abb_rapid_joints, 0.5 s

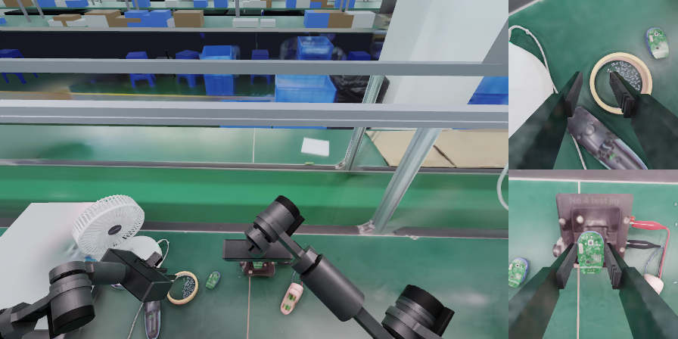R joints 141 -111 -131 -63 2 97 46, 513 -11 84, 40 -2 -91, -2 -100 1, 29. L joints -94 -61 145 -126 -5 77 -31, 474 247 59, 41 -26 -87, -53 -85 0, 30. Torso joints 666. Base. Camera 144 0 742, 76 0 -65, 0 -100 0
T_ROB_R: MoveAbsJ [140.7,-111.4,-130.8,-62.8,2.1,97.4,46.0], vmax, fine, tool0;
T_ROB_R: g_MoveTo 29.1;
T_ROB_L: MoveAbsJ [-94.0,-60.7,145.3,-126.2,-5.2,77.5,-30.8], vmax, fine, tool0;
T_ROB_L: g_MoveTo 29.5;
Set_torso [665.8];
Set_base [0.0,0.0,0.0];

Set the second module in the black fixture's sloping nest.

T_ROB_R: MoveAbsJ [141.4,-110.9,-130.2,-61.4,2.6,96.1,45.2], vmax, fine, tool0;
T_ROB_R: g_MoveTo 18.2;
T_ROB_L: MoveAbsJ [-94.0,-60.7,145.3,-126.1,-5.2,77.5,-30.8], vmax, fine, tool0;
T_ROB_L: g_MoveTo 27.8;
Set_base [-0.1,0.0,0.0];
